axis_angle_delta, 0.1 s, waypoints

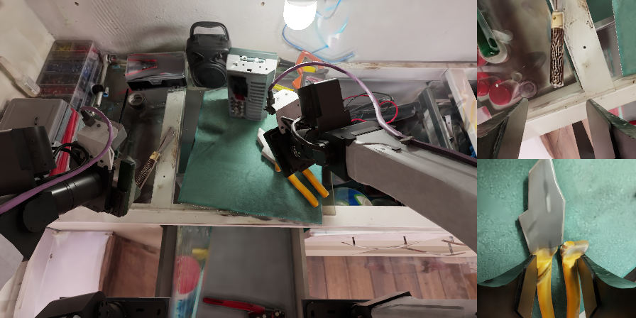R 326 -115 20, 44 30 -85, 55 -83 -1, 45. L 244 232 66, 59 -25 -77, -38 -92 1, 66. Camera 77 -7 568, 41 1 -91, 1 -100 0

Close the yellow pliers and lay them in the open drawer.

right position: -0.3 -0.2 4.5; rotation: 0.57 -0.80 0.18 1.5; gripper: 0.0
left position: 0.0 0.0 0.0; gripper: 6.6
